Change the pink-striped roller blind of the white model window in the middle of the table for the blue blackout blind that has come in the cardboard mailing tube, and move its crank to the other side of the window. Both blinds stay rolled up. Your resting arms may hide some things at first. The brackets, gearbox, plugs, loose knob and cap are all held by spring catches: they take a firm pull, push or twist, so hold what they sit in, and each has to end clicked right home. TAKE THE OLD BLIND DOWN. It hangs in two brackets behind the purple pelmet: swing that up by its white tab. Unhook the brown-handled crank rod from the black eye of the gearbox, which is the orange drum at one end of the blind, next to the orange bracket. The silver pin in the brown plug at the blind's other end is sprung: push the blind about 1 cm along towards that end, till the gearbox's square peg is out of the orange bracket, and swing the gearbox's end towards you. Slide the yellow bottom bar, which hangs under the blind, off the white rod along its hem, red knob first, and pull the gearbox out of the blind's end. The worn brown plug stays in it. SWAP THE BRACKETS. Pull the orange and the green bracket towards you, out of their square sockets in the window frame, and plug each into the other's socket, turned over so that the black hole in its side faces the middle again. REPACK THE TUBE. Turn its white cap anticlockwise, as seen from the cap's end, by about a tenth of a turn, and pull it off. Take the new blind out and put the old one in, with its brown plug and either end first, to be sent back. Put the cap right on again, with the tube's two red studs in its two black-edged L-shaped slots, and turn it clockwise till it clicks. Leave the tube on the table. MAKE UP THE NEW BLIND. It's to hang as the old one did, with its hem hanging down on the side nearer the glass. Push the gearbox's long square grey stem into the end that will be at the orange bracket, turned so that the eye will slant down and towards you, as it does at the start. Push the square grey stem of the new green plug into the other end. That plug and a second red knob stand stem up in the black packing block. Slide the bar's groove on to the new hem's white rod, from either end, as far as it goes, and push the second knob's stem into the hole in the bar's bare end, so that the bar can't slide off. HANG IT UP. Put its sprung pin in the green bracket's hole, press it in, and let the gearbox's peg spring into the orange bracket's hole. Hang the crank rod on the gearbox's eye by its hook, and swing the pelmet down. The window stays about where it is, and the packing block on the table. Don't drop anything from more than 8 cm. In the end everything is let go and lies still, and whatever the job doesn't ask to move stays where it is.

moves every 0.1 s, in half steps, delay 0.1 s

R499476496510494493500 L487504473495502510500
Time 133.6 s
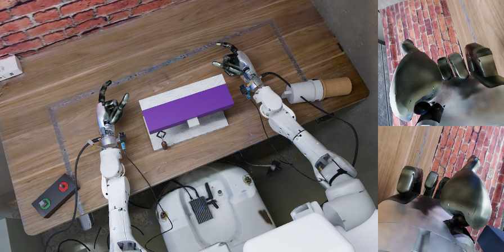C573 R526801418409467527486463408095e619777299 L437795379557472577435541564096e455776231

R495452491519490488500 L474508445488504521500
R496450493519490488500 L470510445488502521500
R492446488521488487500 L482510443488504521494
R493440485524486484500 L493512433485506524494
R494450487517490488500 L491510444488504521500
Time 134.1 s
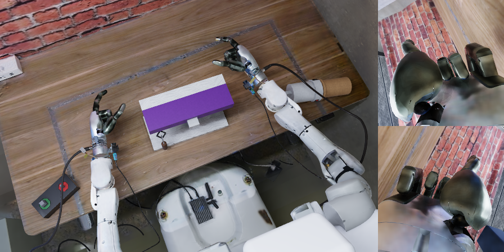C573 R525791416404475514491479403095e624774301 L433797367563488577431536563092e448771220

R493450485518490490500 L505512444487504519494
R492446482522488484500 L517516436484506522493
R493454485519490488500 L517512446487506519500
R493454485518490490495 L526512450489506518493
R493456479521486487495 L536514442486506521493
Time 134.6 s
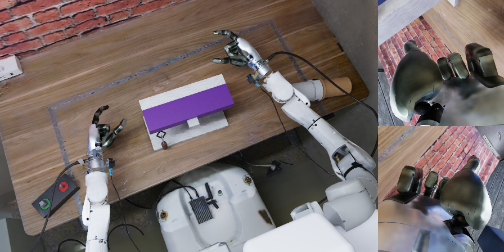C573 R524779412401484502498496400094e630769305 L434799354566508574427530562081e442762205

R494454481519488488500 L537514446486506517500
R495456483519490488500 L545514450486506517493
R493460477519488486500 L553516449485506519493
R495458477519488488500 L556514451487508519500
R495458477519488488495 L559514454487508519492
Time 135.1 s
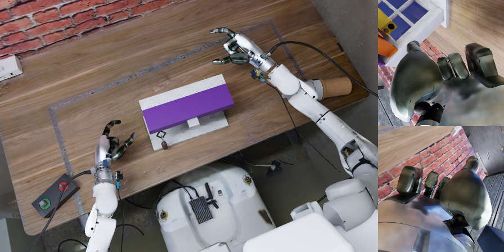C573 R522769407401497490510513401091e636764307 L444802341566528569425524562069e438751195

R491462473521488487495 L561516455488506521492
R492462475521488487500 L564514457490506520500
R493464471521486487500 L567516460488506523496
R492462467522486484500 L568518462487506525495e505494484
R493468473519490488500 L558510471492506519500e512508484
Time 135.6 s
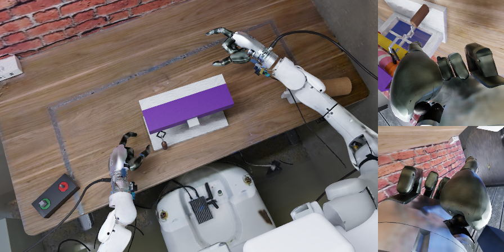C573 R520761400403511480523528407086e640758310 L458806331561549563424515563058e435742191

R492468469521488487494 L550510478493504519500
R490468461526484483494 L546514481490504528500
R489462457530482482500 L544514486489506531500
R490464457529482480500 L534508495489506531500e502528525
R490470455529482480496 L519502500493504517500e506528513
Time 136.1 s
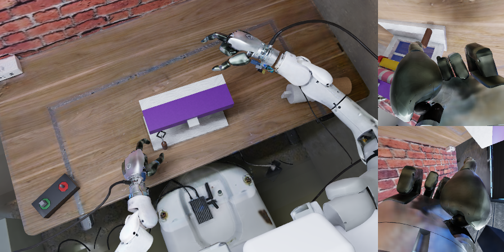C573 R518753391409531472539542418080e644751313 L468810326548568555424501565057e435744191

R489470453530482482500 L516496503
R489476453530484482500 L503498503
R489480453530484482500
R489482453530482482495
R489484453530482482495
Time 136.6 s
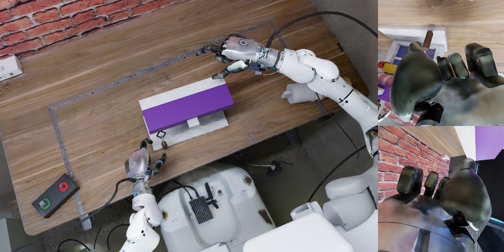C573 R516748378422555471560554441072e647743316 L470810326546571553425500566057e436747193

R489490453529484480500 Le508512493
R489494453529484480500 Le510512493
R489496453532484481496
R489498453532484481500
R489504451530484482500
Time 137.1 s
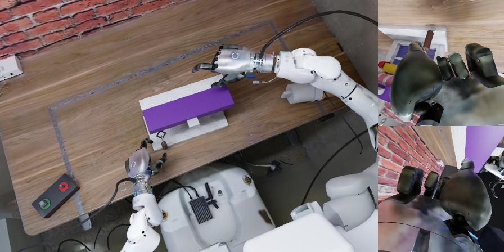C573 R513747367437575479576555466066e647738319 L471810326546571553425500566057e437748192

R489506453530484482500e492498509
R490510455529484480500e488502510
R488506456530484482500
R488510456532484483500
R488516456532484481500
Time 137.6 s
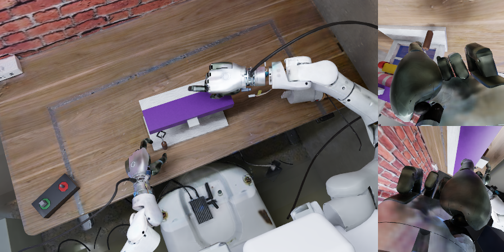C573 R511749358451587493587548488066e645737321 L471810326546571553425500566057e437748192

R488518456530486482500 Le508508493
R489518457530486482500 Le508508493
R490524457530486482500
R489526457530484482500
R489530457529484480500
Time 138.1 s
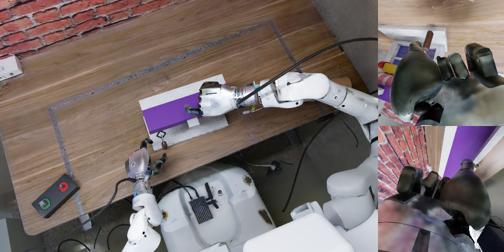C573 R509755349467593514594532510066e641736325 L471810326546571553425500566057e438749191

R489530459532486481500
R490528463528486483500
R491526465522486484500
R492522475517490488500
R496514482508494493500
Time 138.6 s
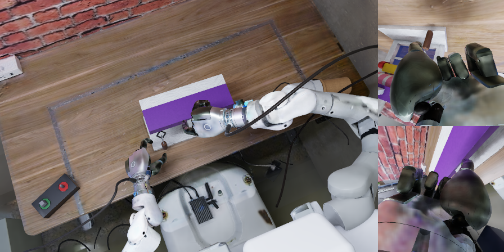C573 R507762341479592533596513526066e634738330 L471810326546571553425500566057e438749191

R498510486509494495500
R497510490511496494500
R496512487510494493500
R496512487508494493500
R496512487508494493500
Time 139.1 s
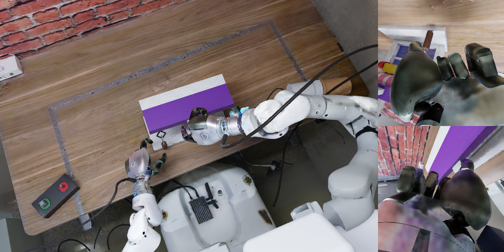C573 R507765339482590540595505530066e631739332 L471810326546571553425500566057e438749191

R498514488510494493500
R499508490507496496500
R498504494
hold
hold
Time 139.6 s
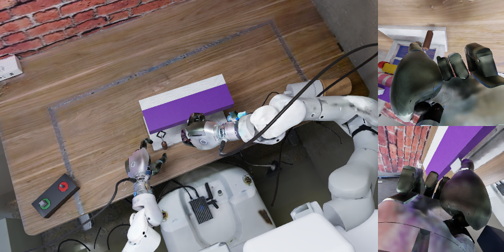C573 R506767337484588544594500533066e628740333 L471810326546571553425500566057e439749191

hold
R496514508 L504514511
R494528514 L510526524500504500500
R494536514 L517530526
R495532512 L516522524
R495528510 L516518518501502497500
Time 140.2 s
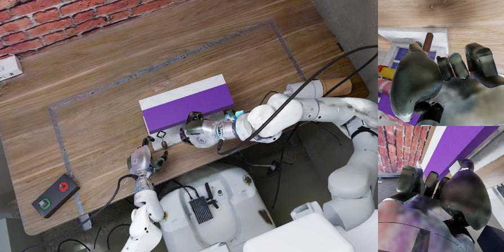C573 R505771340484588545594500533066e628742332 L472815330547571552426500567056e439753194

R497516505 L510510512
R499514503 L507508510
R497514503 L509508510
R497516505 L509510510
R497514505 L509510510
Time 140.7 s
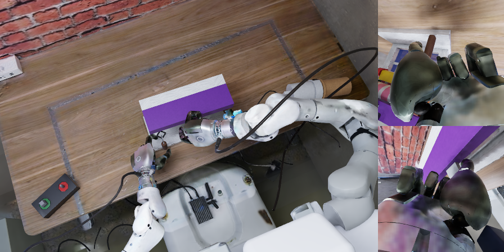C573 R504775342484588545594500533066e628744331 L475819332548571552426500567056e441758197

R497514505 L509510510
R497514505 L509510510
R499510503 L506506506
R500506500498500501460 L503500503500500500460
R499502498498500501460 L501498502500500500460
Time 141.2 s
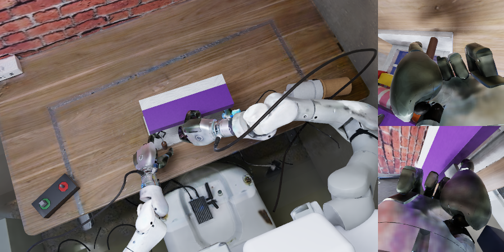C573 R504778343484588544594500534037e628745330 L476821334548571552426500567028e442760198

R500500500500500500466 L503498501500502500474
R497498499500500500471 L503496501500502500485
R497498499500500500471 L501496502500500500485
R497498499498500501471 L501498502500500500485
hold
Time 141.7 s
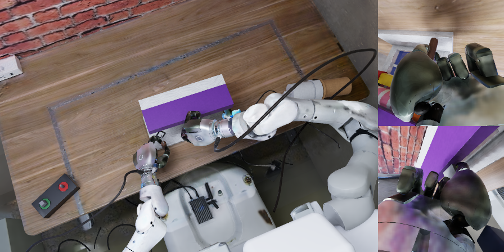C573 R504778343485588544594499533034e628745330 L476821334548571552426500567018e442760199

hold
hold
hold
R499474496 L500484500
R500452494 L500470500
R499438498 L500464494
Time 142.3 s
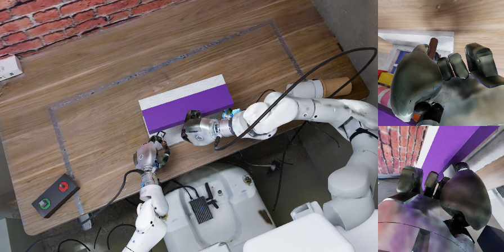C573 R504776342485589543594500533034e627743331 L476819334548571551426501568018e442759198

R497434503 L503470484
R494434513 L510484465
R491436518 L515492453
R488440527 L485508448500488500490
R487442531 L455514451500474500490
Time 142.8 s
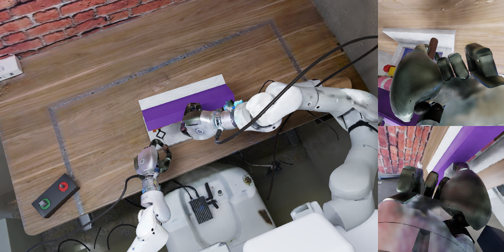C573 R504762344485589543594499534033e624736337 L477813328547570553425500567018e441755194

R488462523 L463514470498480501490
R490472522 L462512491497486499490
R488476523 L441510506500484500490
R488472527 L421514510501478502490
R491482518 L451510505500486500490
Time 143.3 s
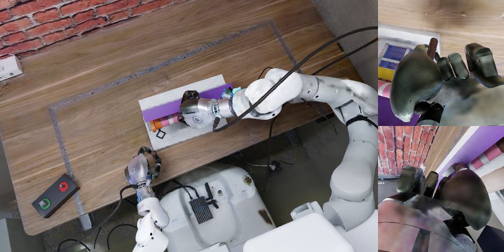C573 R501753350485589544594499533033e620731340 L465817324538571559415501553018e445756189

R491486518 L452508507501488502490
R489482525 L439510511503484501490
R486480530 L424514512500480500490
R489486518 L452506507500488500490
R489490518 L450504508503486501490
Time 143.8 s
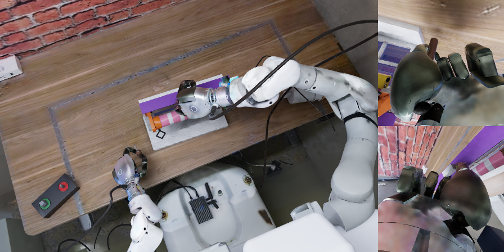C573 R499750356485589544594499533032e617728342 L452820325530571564409501542018e447760189

R487488525 L439512507503482501490
R486486530 L424516505501478502490
R491490518 L451506503500486500490
R492492513 L451504503500484500490
R490492516 L436510504501478502490
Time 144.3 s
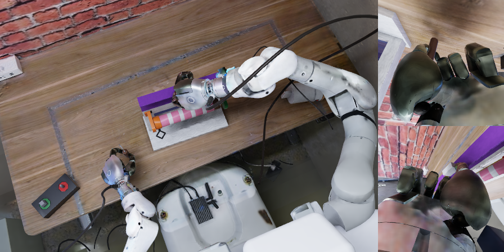C573 R498748362485589544594499533031e615726343 L439823326521571567404500530018e450763191

R489492518 L428514504501476502490
R488494523 L459506503502486499490
R486494528 L484498501
R490494516501500502535 L496498501
R495492504501500502535
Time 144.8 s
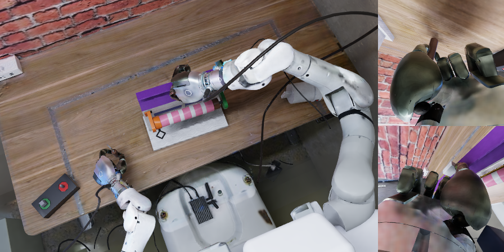C573 R496748367485589544594499533032e612726344 L429825327513571570402500518018e453767194

R496492499501500502525
hold
hold
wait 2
R506474487
R510448474
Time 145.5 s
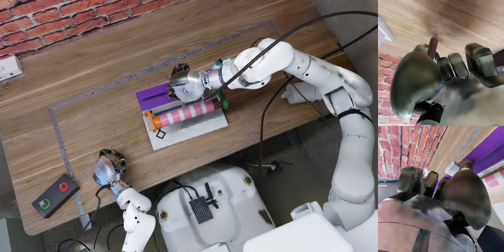C573 R495747367485589543594500533060e612725344 L429825327513570570402500518018e453767194

R507454483
R512466492499508509500
R520468491492518515500
R532476496490524520500
R539486504490528520500
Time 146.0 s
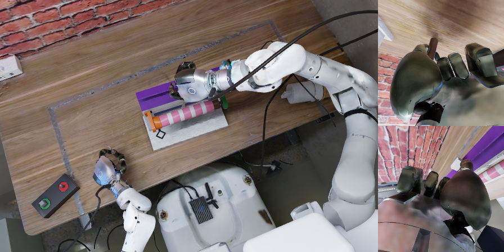C573 R499736363480589541597511523060e620724342 L429825327513570570402500518018e453767194

R552498511490530520500
R556502511488530521500
R566508515487532519508
R571510513487532519508
R544508507493518511500
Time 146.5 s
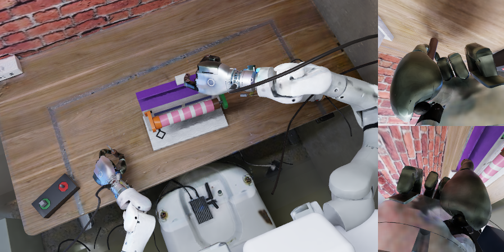C573 R512735366476589538596528496065e636729332 L429825327513570570402500518018e453767194

R545512504494516508505
R559512506489522512505
R559514508490520509500e546516446
R559514506490518509506e534536443
R566516504489520512506
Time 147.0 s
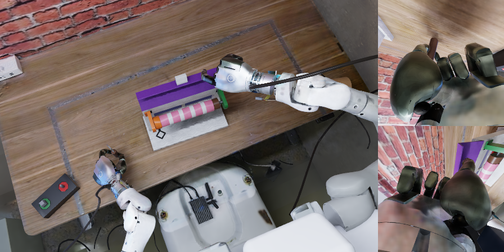C573 R525738368473590535591536478072e650732318 L429825327513570570402500518018e453767194

R569516505488522510500
R568520503488520514505
R573522504490520520500e509598409
R560520504491518518500e502580420
R559522502491518518500
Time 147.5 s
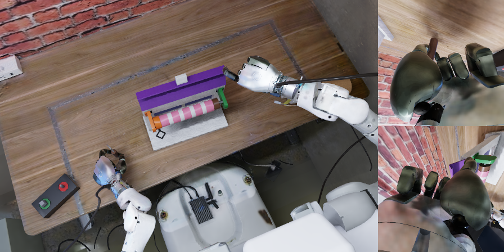C573 R541742369467589532580544459080e655748300 L429825327513570570402500518018e453767194

R566524502491518518500
R562526503491516518500
R563526505490516516508
R567532506490518514508
R569534507490518514500
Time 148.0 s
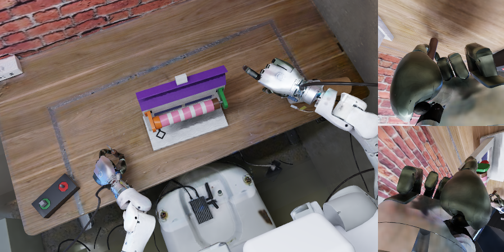C573 R556748370458586530565552445085e654761279 L429825327513570570402500518018e453767194

R545522504494512508500
R547526508494512508505
R556532510490514509505
R569542512488518510500
R547528508494512506500
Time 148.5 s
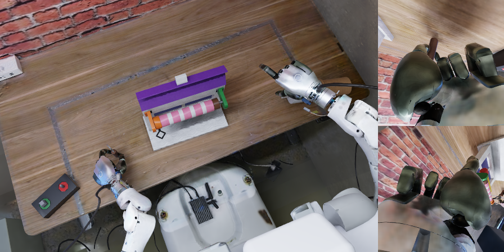C573 R569755371453583530553553434091e652766265 L429825327513570570402500518018e453767194

R547530508493510504500
R554536512491512505500
R566544515487516504500
R545530511490510503500
R543530511492510501500
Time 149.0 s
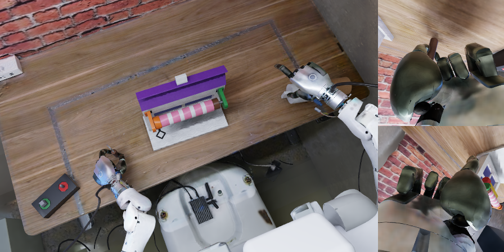C573 R582763374453583528543550425091e650767257 L429825327513570570402500518018e453767194

R553538515491512499500
R562546518489514497500
R543534511491510499500
R542534514490508495500
R552540517487510492500
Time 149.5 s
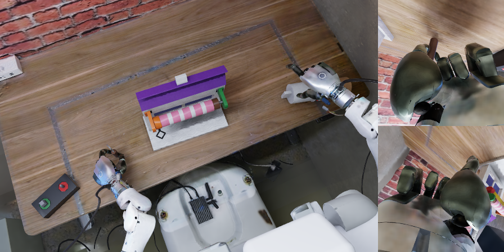C573 R593771377456586526537544418091e651766255 L429825327513570570402500518018e453767194

R562546522486512490500
R540530514491506492500
R541532516490506488500
R548540520486506483500
R554546525484508482500
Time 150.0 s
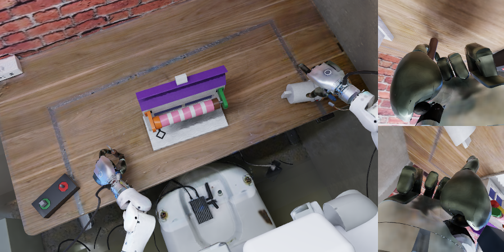C573 R605780381466592520534532412091e654763259 L429825327513570570402500518018e453767194

R552546525483506478500
R552546523482506476500
R542538520485504480500
R540540521486506481500
R548544525483506480500
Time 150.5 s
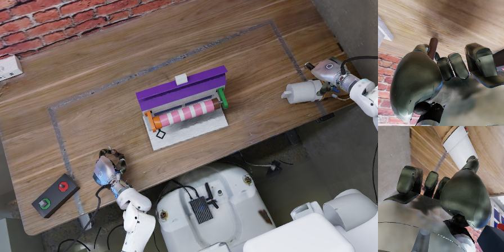C573 R617791387484599507533512407091e659758269 L429825327513570570402500518018e453767194

R547546523484506482500
R548546525484508482500
R548548525484510482500
R545544523486508483500
R530532516490506488500
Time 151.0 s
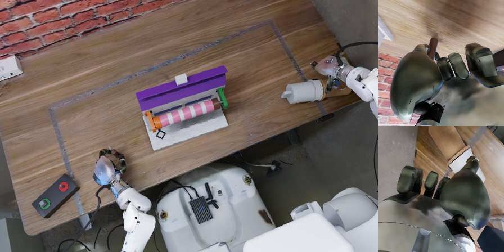C573 R629802393501600494528494404091e660753280 L429825327513570570402500518018e453767194

R525526513491506490500
R525524513491504490500
R525522511493504490500
R519518508493504492500
R514516506494504494500
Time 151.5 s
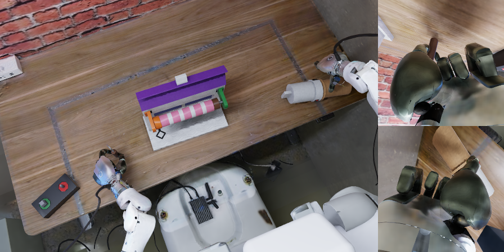C573 R635808396509599486522485404091e660750287 L429825327513570570402500518018e453767194

R513512506496502495500
R512512505496502495500
R513512506496502495500
R514512506496502495500
R512508505496502495500
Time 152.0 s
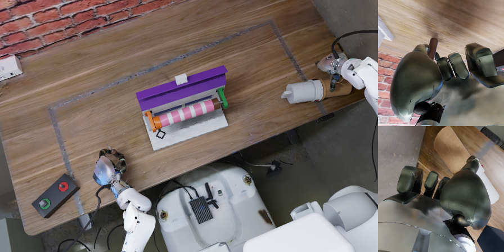C573 R637811398512598484520481404091e659749290 L429825327513570570402500518018e453767194

R507504502
R504502501
R504502499
R504502499
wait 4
L499504498
L499508498
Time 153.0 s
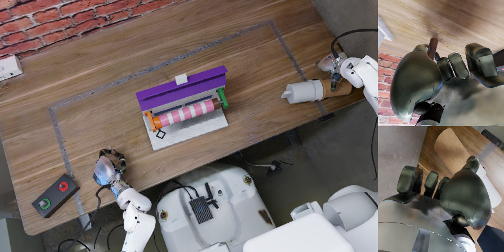C573 R638811398514597482519480404091e659748292 L429825327513570570402500518018e453768194

L499512498
L501516497502500499490
L501516497
L501520496
L501514497
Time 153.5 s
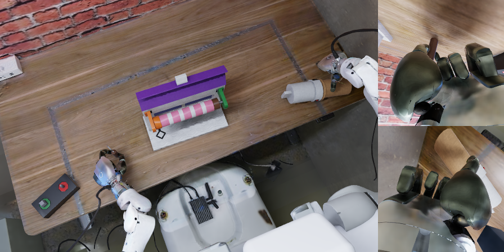C573 R639811398514597482519480404091e659748292 L429827327513569571402500518018e454768194

L501512497
L500512500
L500510500
L501510497
L500500500500500500490
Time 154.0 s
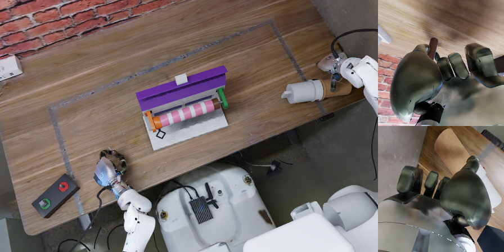C573 R639811398514597482519480404091e659748292 L429829327512569571402499518018e454769194

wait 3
R503516497 L500502500500500500540
R508532493 L500502500500500500540
R507542489 L500500500500500500527
R507544489 L500500500500500500505
R505542490498500501500 L497478478
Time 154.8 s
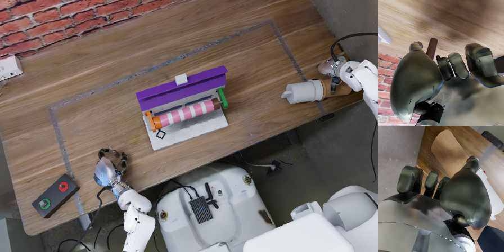C573 R640817397514597482519480404091e659749290 L428829327512569571402499518052e454768193

R506542487 L493458458
R502526493 L491470465
R502526493 L488472464
R503530495 L487462454496502501500
R501528491 L485462459
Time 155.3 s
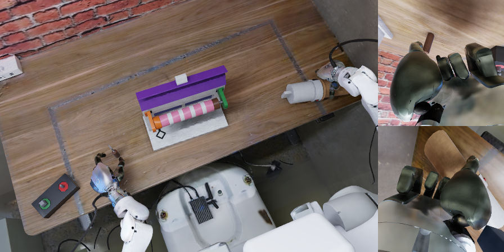C573 R642825396515597482519479404091e658751289 L427821320513569571402500518052e453763186

R500514494498500501460 L464472472493502504506
R499508496498500501460 L443476478490504503506
R498508494498500501460 L427468483491502505500
R496506495498500501460 L422474487490504507510
R498506494498500501460 L424484491489506506510
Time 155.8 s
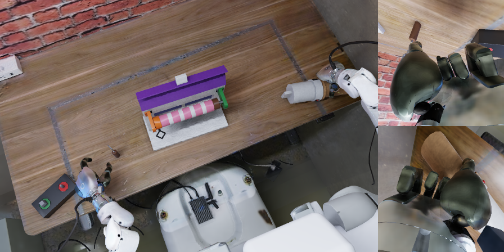C573 R643826395515597482519479404071e658752288 L416814314513574566402499521059e447753181

R498506494 L420486492489506506505
R496506495 L448490494493504504500
R496506495 L449490491493506504509
R498506494 L441496487490512501509
R498506494 L419490484489512506505
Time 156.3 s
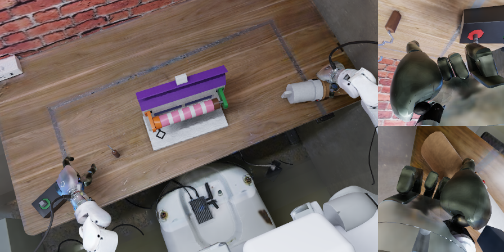C573 R643826395515597482519479404071e658752288 L402812312516579560404499527072e441745182

R496506495 L444492489493506504500
R496506495 L448498483493510504510
R498506494 L444500476490518503510
R496506495 L422498466487516504505
R496506495 L449498478493508504500
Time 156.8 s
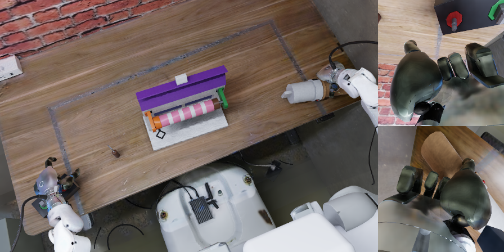C573 R643826395515597482519479404071e658752288 L387811308521583551408499539082e438737182

R496506495 L454498473493510504509
R496506495 L452506461490518503509
R496506495 L432504450489518506505
R498506494 L456502468493510504500
R498506494 L463506463493510504500e501504502
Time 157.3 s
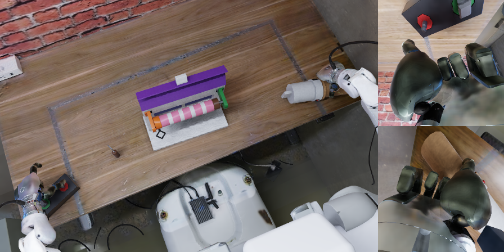C573 R643826395515597482519479404071e658752288 L373811300523588542414498551091e435733184

R496506495 L465510450491516505500e501506502
R496506495 L449512439491514505500
R496506495 L465506463495508504500
R496506495 L473508460495506504500
R496506495 L477514448493512504500
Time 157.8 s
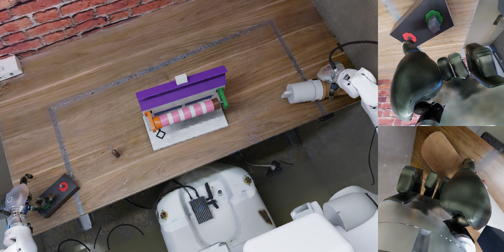C573 R643826395515597482519479404071e658752288 L367813290525590535420499560091e435733185

R496506495 L467518437491512505500
R496506495 L476514457495506504500e501514508
R496506495 L481510468497504503500e503518503
R496506495 L489508472498504501500
R496506495 L486508469496504501500
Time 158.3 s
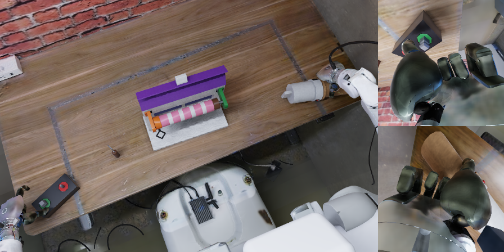C573 R643826395515597482519479404071e658752288 L362817278525593528425499567091e434734186

R496506495 L490508474
R496506495 L490504482499504503500
R496506495 L493504485
R496506495 L491504486499502503500e501514504
R496506495 L494504487e503514503
